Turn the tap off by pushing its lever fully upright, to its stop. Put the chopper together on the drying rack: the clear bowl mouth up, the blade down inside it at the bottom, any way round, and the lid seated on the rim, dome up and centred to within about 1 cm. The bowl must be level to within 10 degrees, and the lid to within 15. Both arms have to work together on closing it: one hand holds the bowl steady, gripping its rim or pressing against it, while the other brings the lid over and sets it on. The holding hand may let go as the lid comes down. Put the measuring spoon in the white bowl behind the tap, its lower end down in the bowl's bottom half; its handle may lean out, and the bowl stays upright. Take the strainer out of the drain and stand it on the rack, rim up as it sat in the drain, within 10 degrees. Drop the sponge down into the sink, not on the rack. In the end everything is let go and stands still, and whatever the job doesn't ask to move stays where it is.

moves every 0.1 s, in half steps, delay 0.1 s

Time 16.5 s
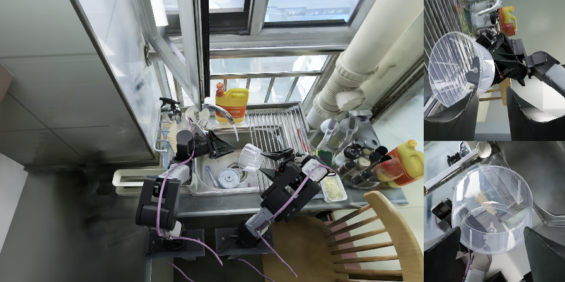C561 R553715346436541565499584445071 L522699352593508535515403482030

R488470481517506508490 L504516484470512487506
R488472481517506506490 L505512489474510488506
R488474479515506507490 L505514489474510488500
R488476479515506507490 L505514489476510488500
R490478481515506505490 L505516489476510490500
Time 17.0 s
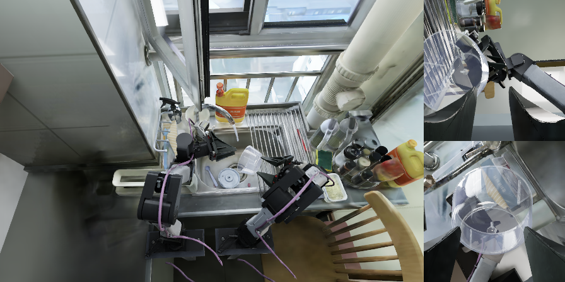C561 R551714342436532570486585448071 L523698350595503530506401490035

R490480479513506505490 L507516489476510490500
R491482484511504505490 L504516491477510493500
R494484490510502500490 L503520495479508495500
R495488495511502496490 L503520497484506498500
R495490495507502497490 L502520498488504499500
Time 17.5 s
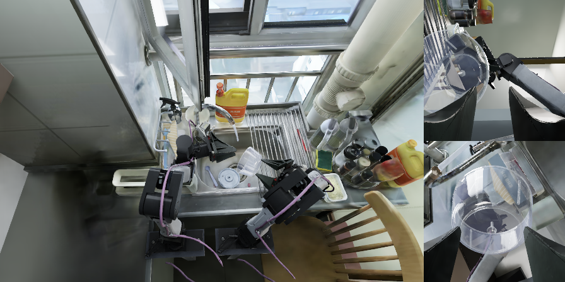C561 R550713340436527572481586452071 L523697349596500527501400498035

R497490495506500499490 L502518498490504500500
R498488498507500497490 L502518498490504500500
R498490498507500497490 L500516498492502498500
R500492500 L500508498
R500494500 L500504500
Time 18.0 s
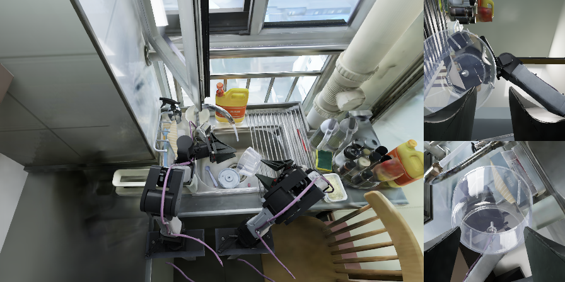C561 R550712339437525573481587454071 L523699348597500526500400502035

R498494500
R498496500
R500496500
hold
hold
hold
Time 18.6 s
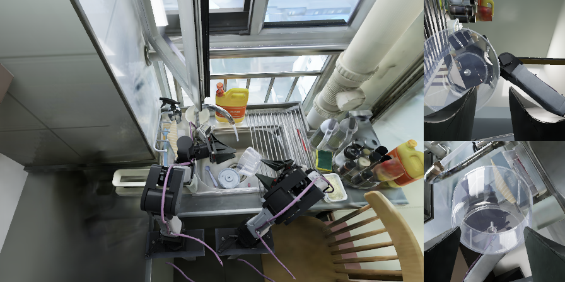C561 R550712339437524573480587455071 L523700348597500525500400503035

hold
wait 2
L518498504502504502500
L533494508503506503500
L533492509506506501500
L532486513510504500492
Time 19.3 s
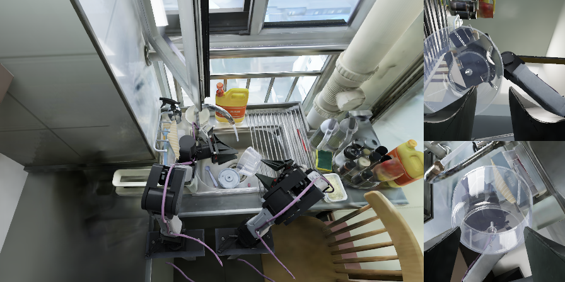C561 R550712339437524573481587455071 L526701348597502522500400506035

L527486514508502502492
L530484513508500502495
L526484514510498500500
L522486513510496500494
L520488511508496500494
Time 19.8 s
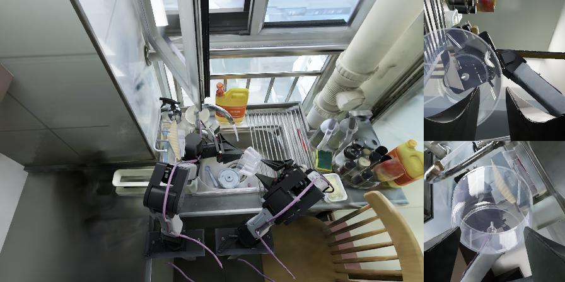C561 R550712339437524573481587455071 L531700347598502518501400505027

L519488508508496500500
L519486506508496500500
L514486509508496500500
L510486510508494500500
L508486512508494500500
